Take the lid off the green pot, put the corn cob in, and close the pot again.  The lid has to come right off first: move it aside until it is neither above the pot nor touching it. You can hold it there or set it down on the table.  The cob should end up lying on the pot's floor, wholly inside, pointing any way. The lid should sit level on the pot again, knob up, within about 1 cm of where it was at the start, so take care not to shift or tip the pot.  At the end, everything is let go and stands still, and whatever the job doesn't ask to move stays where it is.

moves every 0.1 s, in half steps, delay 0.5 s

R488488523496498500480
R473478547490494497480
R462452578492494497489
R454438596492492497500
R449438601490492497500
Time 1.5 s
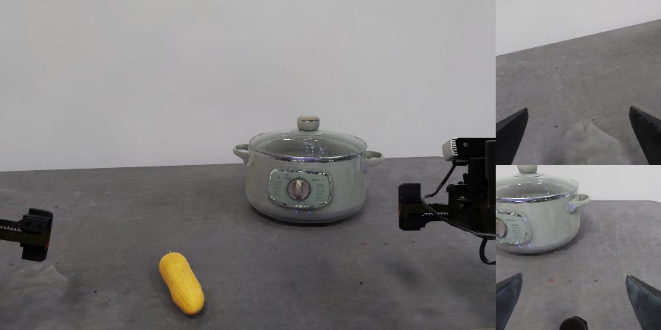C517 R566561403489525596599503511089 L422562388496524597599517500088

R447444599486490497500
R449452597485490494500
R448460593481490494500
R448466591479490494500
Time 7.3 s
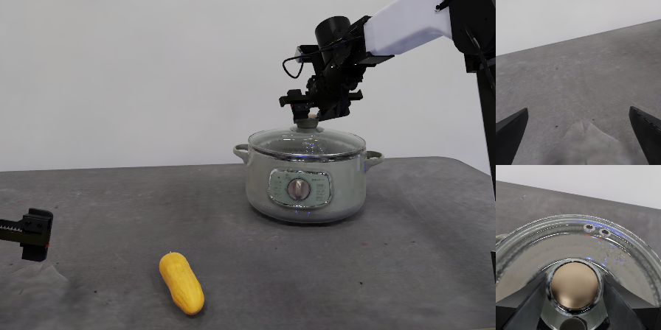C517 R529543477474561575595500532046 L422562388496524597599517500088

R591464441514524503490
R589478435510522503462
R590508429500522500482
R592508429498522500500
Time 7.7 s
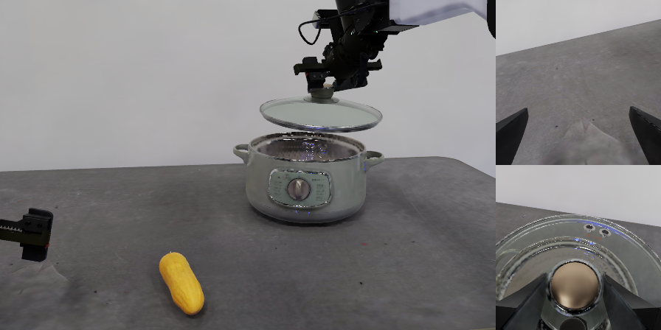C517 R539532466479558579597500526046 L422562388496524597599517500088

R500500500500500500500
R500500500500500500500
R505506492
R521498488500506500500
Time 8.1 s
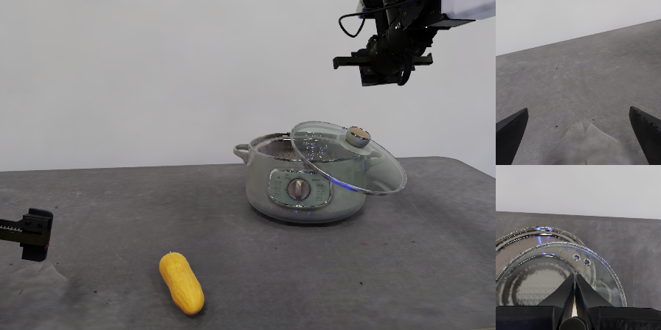C517 R557527453489552585599500512000 L422562388496524597599517500088

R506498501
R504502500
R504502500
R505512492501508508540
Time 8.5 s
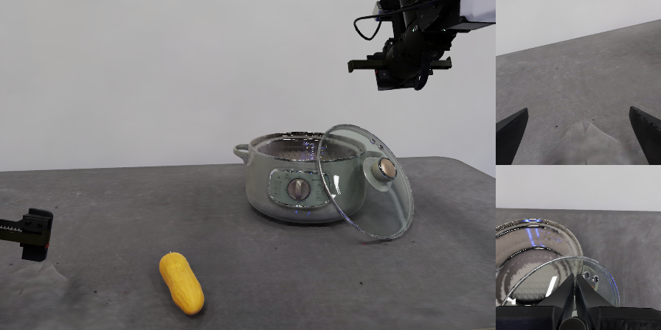C517 R560527450492552585600500510000 L422562388496524597599517500088

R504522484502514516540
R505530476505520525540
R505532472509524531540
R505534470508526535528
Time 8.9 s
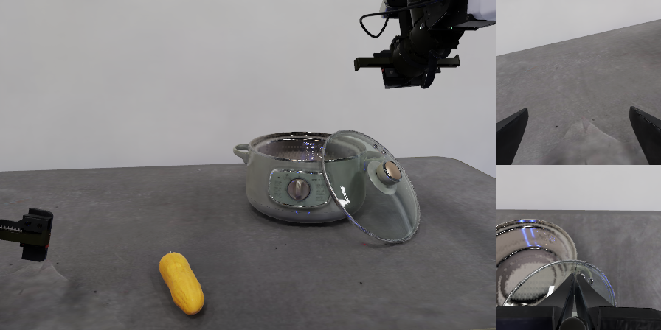C517 R561526449492552585600500509000 L422562388496524597599517500088

R505532472508528537513
R505534472508528537500
R505534470508528537500
R505534468510528537500
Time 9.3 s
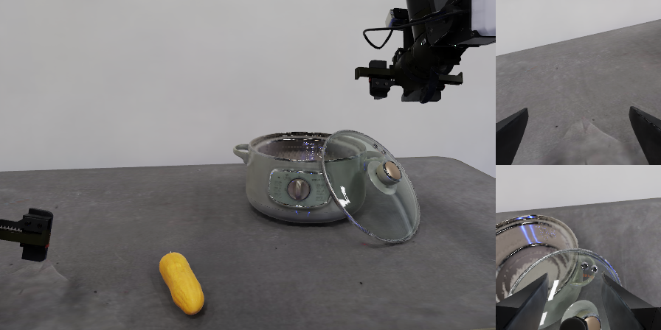C517 R561533444493550586599513500059 L422562388496524597599517500088

R505532470510530537500
R507534471508530537500
R507534471508530537500
R507534469508528537500
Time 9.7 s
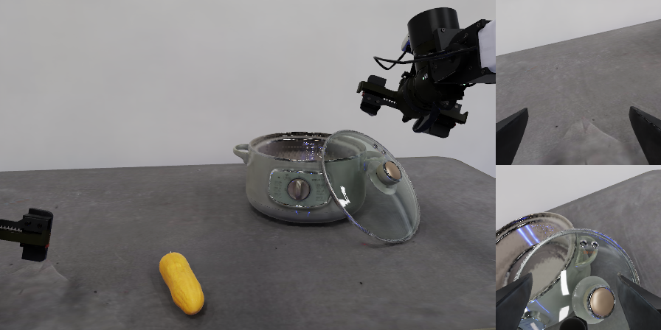C517 R561540439496547588594533487071 L422562388496524597599517500088

R509532469508528535500
R508524477507522529500
R508518485506518523500
R505506492505512513500
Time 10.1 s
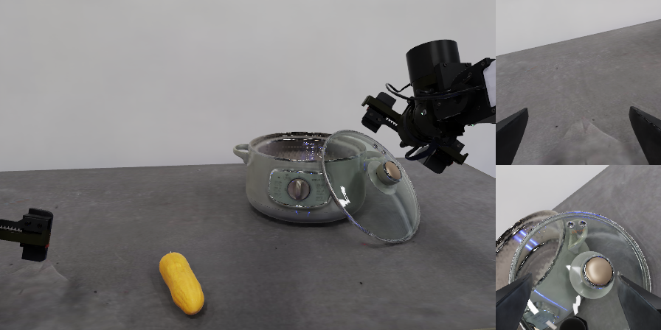C517 R561549431502543590578556472071 L422562388496524597599517500088

R504500496504508504500
R506498501
R506500501
R506500501
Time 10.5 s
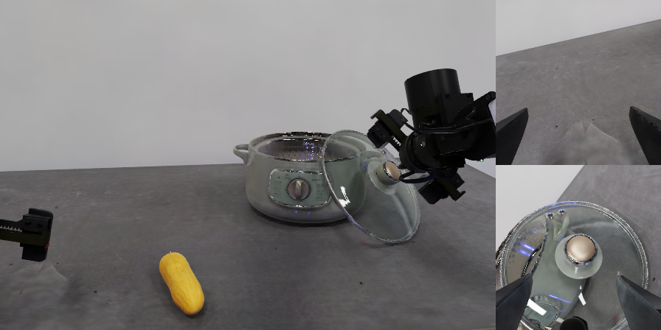C517 R562555426505541591562570465071 L422562388496524597599517500088

R506500499
R506500499
R506502499
R506502499
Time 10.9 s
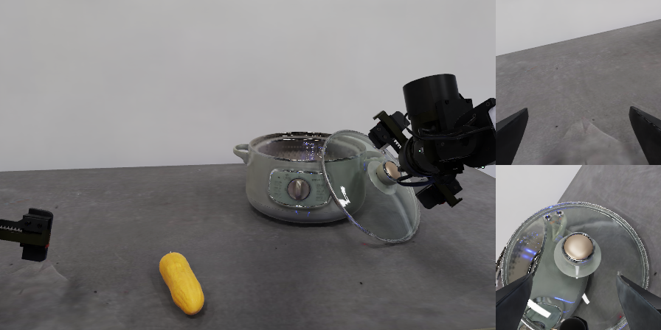C517 R562555426506539592560572465071 L422562388496524597599517500088

R506502499
R506502499
R504502498
R504500500
R504502498
R502500498500500500500
hold
hold
R504504498
R504504498
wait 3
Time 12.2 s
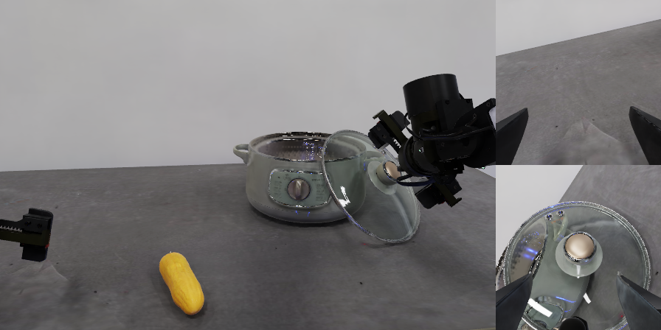C517 R562555426506539592560572465071 L422562388496524597599517500088

R504510521
R506520543
R504522559
R503516565
R503514563
R502514561
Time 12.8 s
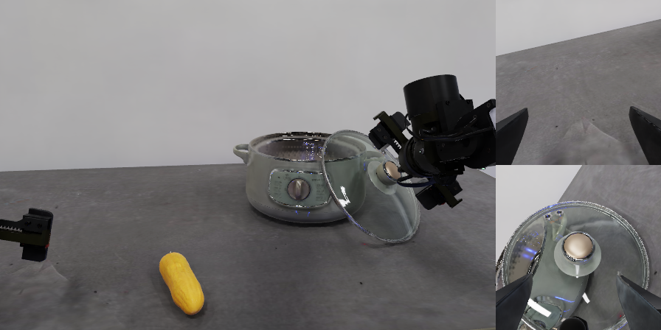C517 R563556427507540591560572464071 L422562388496524597599517500088

R501512550
R500510542
R499504524504500500460
R499498510502500500460
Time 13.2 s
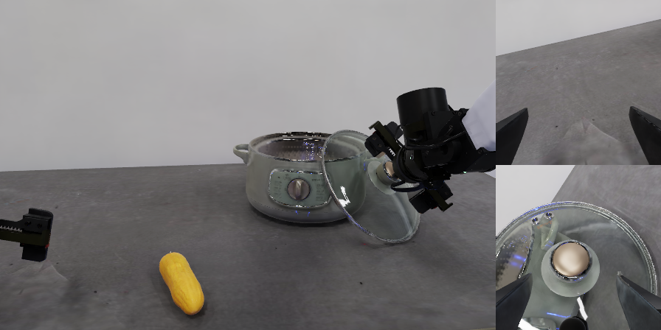C517 R564562438507541591560571463071 L422562388496524597599517500088

R500496502502500500460
R500498502500498500460
R500498502500498498460
R500498502500500498460
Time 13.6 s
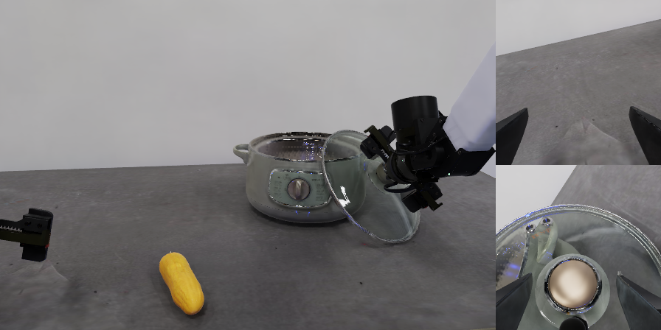C517 R564565446507540591559572464058 L422562388496524597599517500088

hold
hold
hold
hold
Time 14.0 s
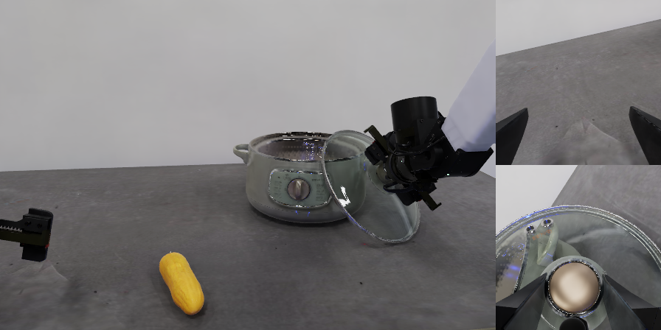C517 R564565446507540591559572464045 L422562388496524597599517500088

R499476508510500501490
R498452516518500502490
R505428513522500502490
R515404508526502501490
R529392493522502498490
R541396478513502495490
R543422472499504490490
R541444472491508487490
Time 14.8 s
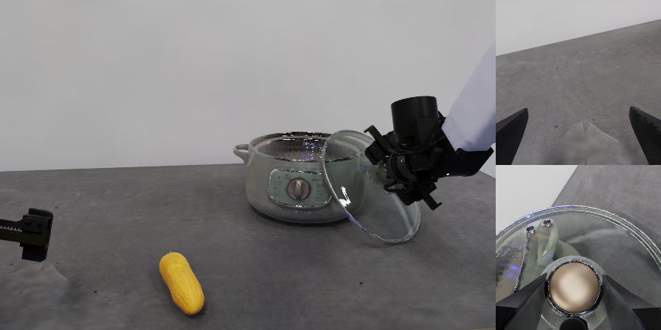C517 R564564445507540591561571464045 L422562388496524597599517500088

R533466477488510485490
R532474483488514485490
R531476489488514485490
R531474489490514483490
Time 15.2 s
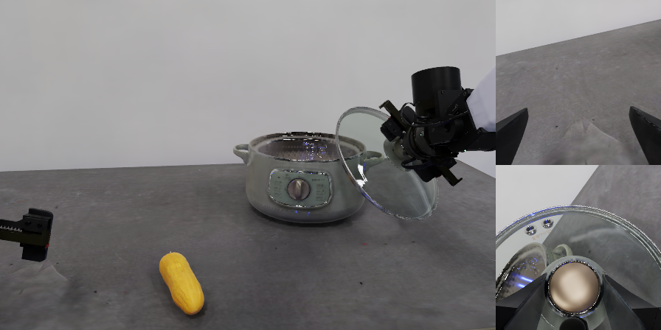C517 R572551441511538592563568464045 L422562388496524597599517500088

R531474491490516483490
R531476491490516483490
R533478489488516483490
R535480490488516481490
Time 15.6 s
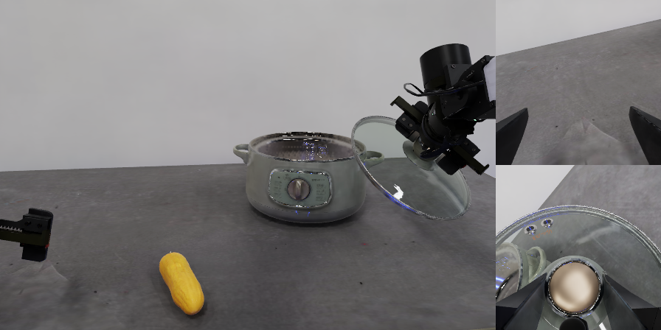C517 R577552435521553582568553449045 L422562388496524597599517500088

R533492491488518481490
R531502493488518481490
R524526497488518483490
R520542500490518483490
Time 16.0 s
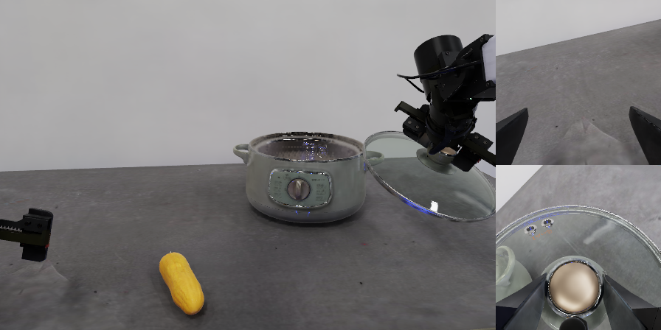C517 R582553431533561572570535437045 L422562388496524597599517500088

R515554506492516485490
R515558508494514485490
R513548513503512488490
R513540513511510491490
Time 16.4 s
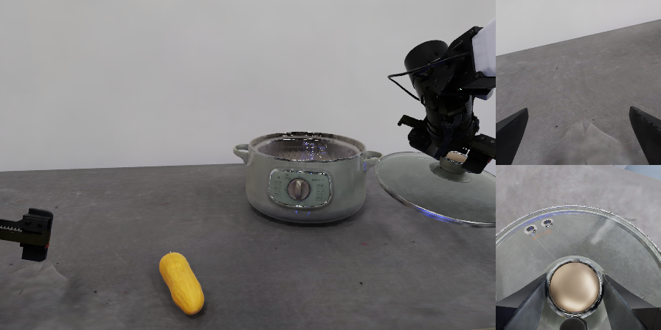C517 R587558428545567558568516429045 L422562388496524597599517500088

R509524509509508495490
R508514501504506496490
R506510497502504498490
R505514494500504500490
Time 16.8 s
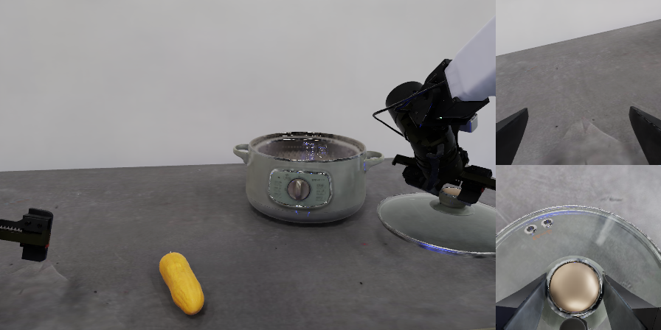C517 R587572426552571548566502425045 L422562388496524597599517500088

R504504500
R504500500
R504498498
R506498499
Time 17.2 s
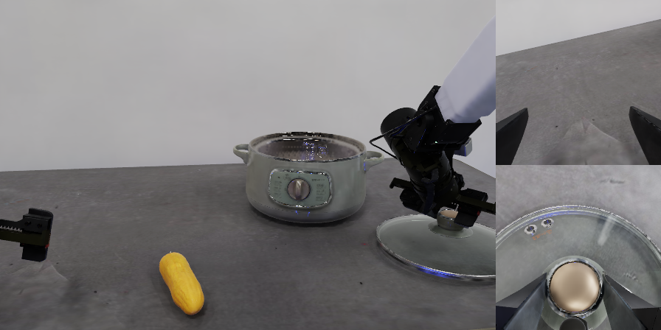C517 R587581424553572545566499425045 L422562388496524597599517500088

R506498499
R504498498
R504498498
R506498499
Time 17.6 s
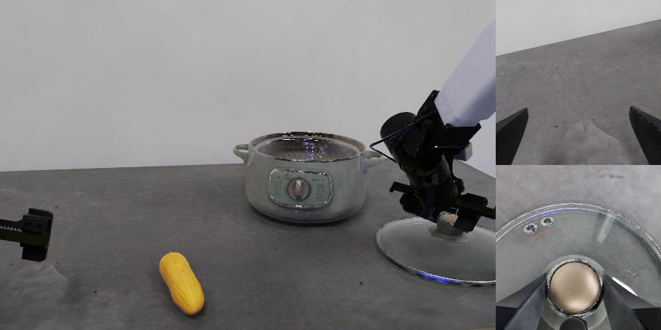C517 R587582425553572545565500424045 L422562388496524597599517500088

R506498499
R504498498
R504498498
R506498499
R506498499
R504498498500502498524
R504498498500502498524
R504498498502502498520
R504502496
R502502498
hold
R502500498
R497476492
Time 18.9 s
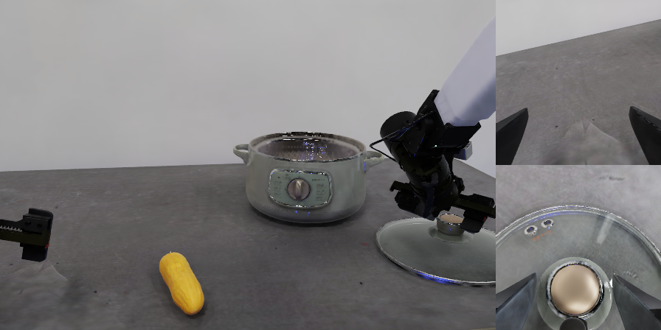C517 R587581425553572545565500424067 L422562388496524597599517500088

R489450487
R463442474496494500500
R440450461490486501500
R416476455484476502500
R404496454484470502500
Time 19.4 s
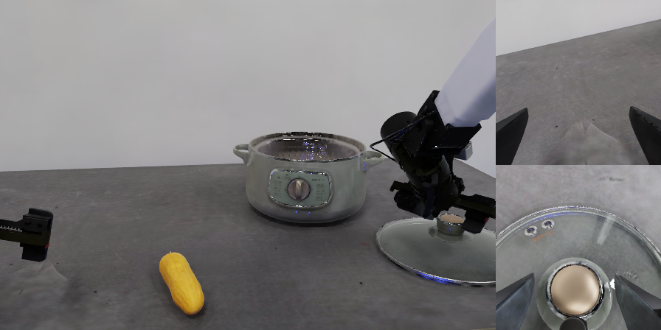C517 R587580425553571546566500425068 L422562388496524597599517500088

R398508453482468502500
R396506455483468504500
R396506457483468504500
R396506455483466504500
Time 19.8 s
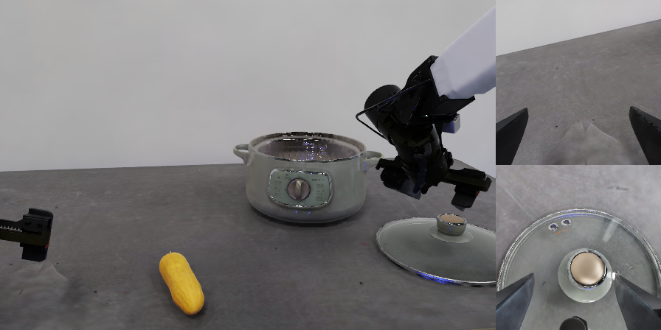C517 R575569421547573549574498432068 L422562388496524597599517500088

R398506455483466504500
R398506457481468504500
R398506457481468504500
R398506457483466504500
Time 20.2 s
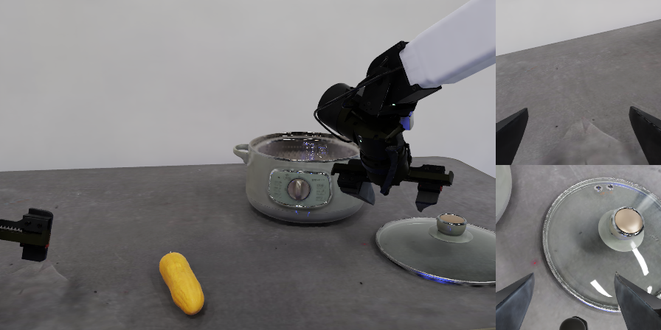C517 R556569414536578552587494450068 L422562388496524597599517500088

R398506457484466502500
R396504457482466500500
R398506457482464500500
R400506455482464502500
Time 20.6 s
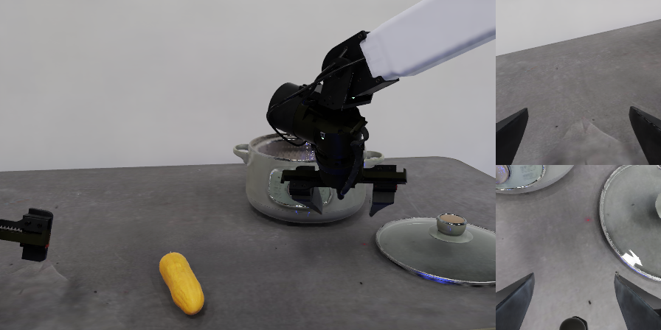C517 R532569406519584551597493477068 L422562388496524597599517500088

R400506457482464502500
R398506457482464500500
R402508457484464500500
R406508458484464500500
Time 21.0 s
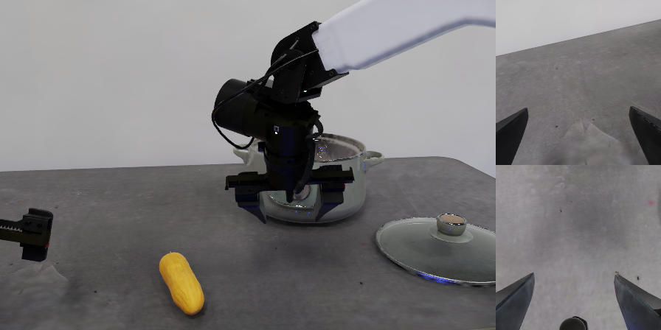C517 R511569399505589546600494501068 L422562388496524597599517500088

R429508466486472499500
R448508474488480497500
R479508486492490497500
R497508492496496498500
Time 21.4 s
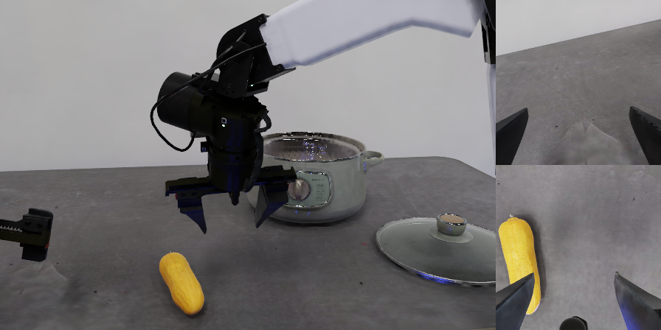C517 R490569391492593537597498526068 L422562388496524597599517500088

R505508494
R504506496
R504506496
R504506498
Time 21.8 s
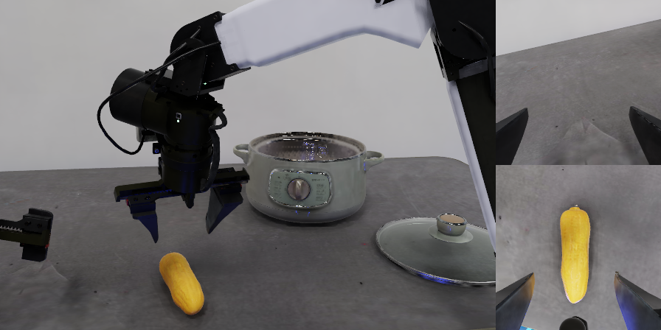C517 R478569387487594530592500540068 L422562388496524597599517500088

R502504498
R502504498
R502504498
R502504498
R502504498
R504504498
R504506498
R504506498
R502524504
R499544510
R496560518
R494564519498500500500
R494564521
R492564519
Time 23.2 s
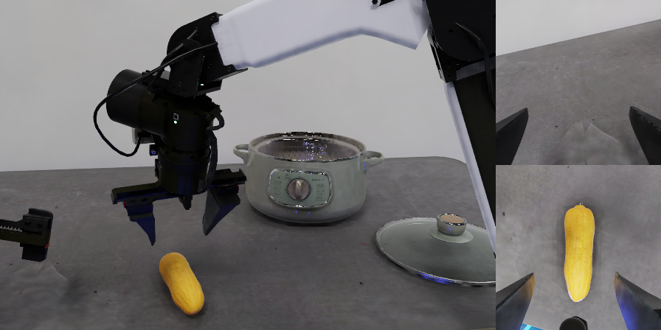C517 R478570386487595530591500541068 L422562388496524597599517500088

R494556517
R495548514496500500500
R497530508
R500516502
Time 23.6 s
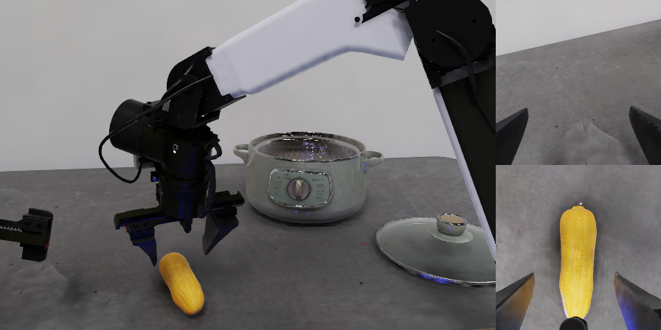C517 R477581390487595530591499542068 L422562388496524597599517500088

R502508498
R502508498
R502508498
R504508498
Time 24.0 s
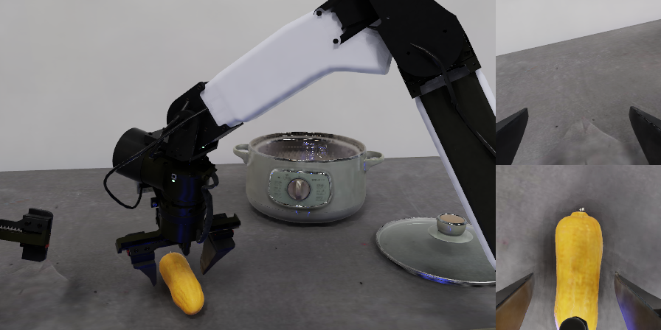C517 R476589393487595529591499542068 L422562388496524597599517500088

R504508498
R504508498
R504508498
R504508498
R502506498
R502504500
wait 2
R500502498500500500460
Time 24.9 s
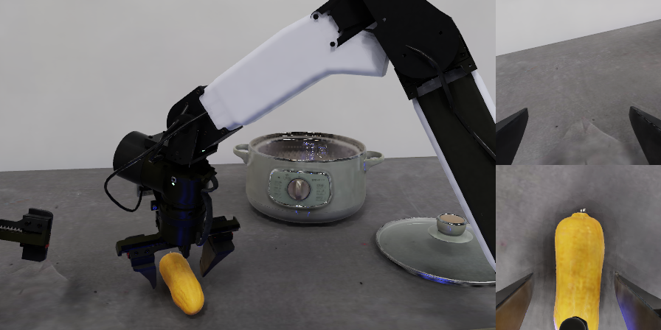C517 R476589393487595529591500542068 L422562388496524597599517500088

R500502498500500500460
R500500500500500500460
R500500500500500500462
R500500500500500500463
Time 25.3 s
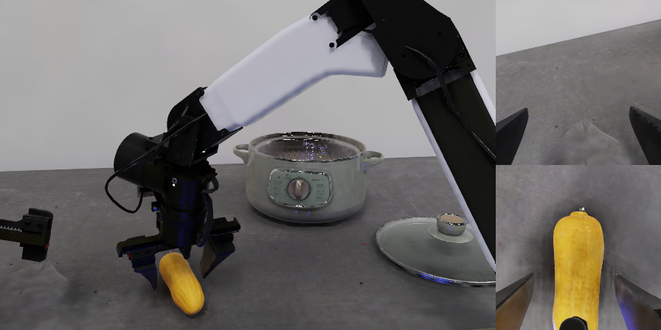C517 R476590393487595528591500542068 L422562388496524597599517500088

R500500500500500500464
R500472500
R502446502
R519422526504502502490
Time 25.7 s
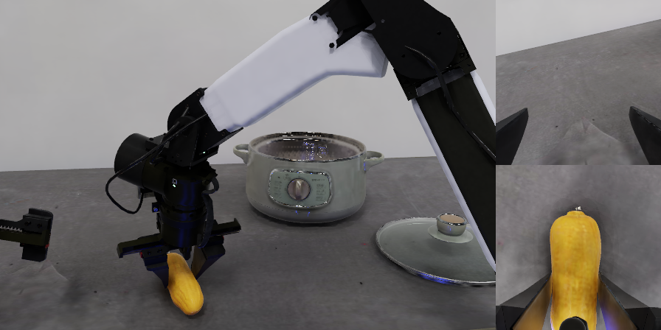C517 R476590393487595528591500542038 L422562388496524597599517500088

R537414548
R553418568504504500490
R555422570504502500490
R555426570506502501490
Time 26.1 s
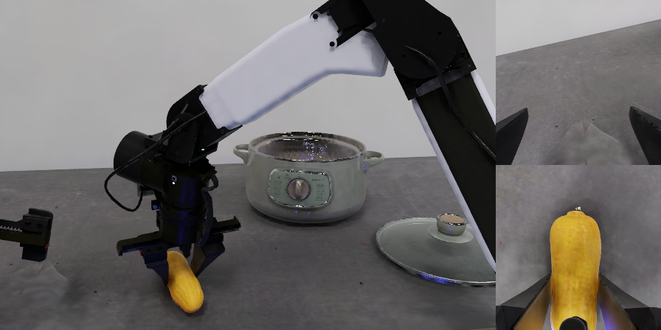C517 R476586393487595528591500542037 L422562388496524597599517500088

R555426570
R557430572504500500490
R560434577504500500490
R560444579506500501490
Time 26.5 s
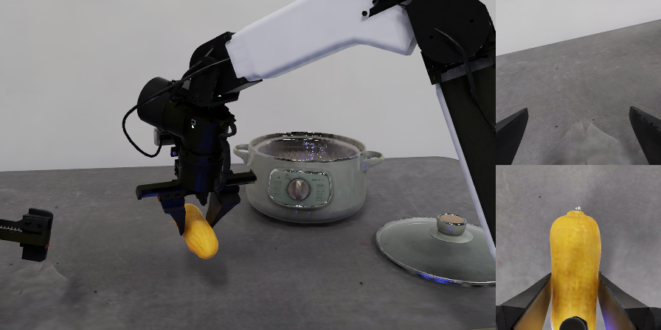C517 R484570405486594532592501539037 L422562388496524597599517500088

R562450581
R564460583504500500490
R563470585504500500490
R563484587
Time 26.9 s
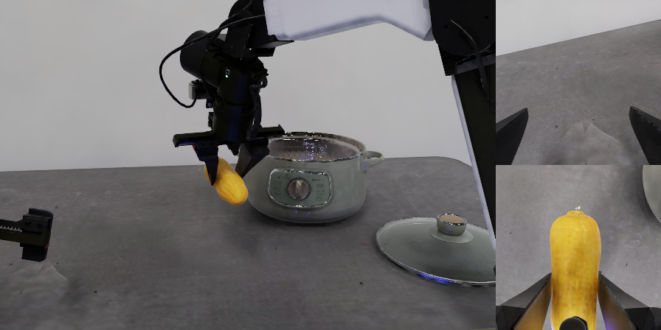C517 R494557421486593535593501536037 L422562388496524597599517500088

R563490589504498500490
R565496589
R563500591504498500490
R561502589
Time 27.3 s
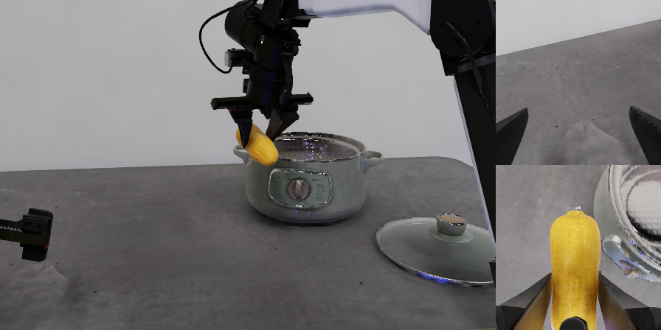C517 R507549438486591539594500534037 L422562388496524597599517500088

R557504585502498502490
R544504563
R531504546500498502490
R510502519
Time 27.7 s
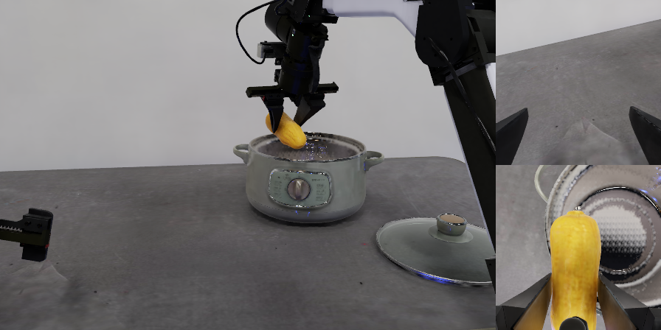C517 R520547457486590542595499532037 L422562388496524597599517500088

hold
R494500497
R494500499
R496500500
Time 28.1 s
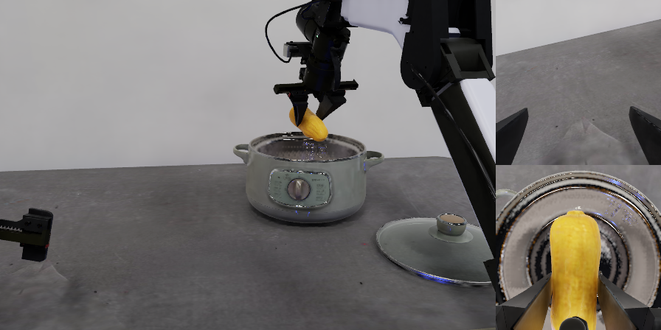C517 R530548472486589544595499531037 L422562388496524597599517500088

R494500499
R494500499
R494500499
R496500500
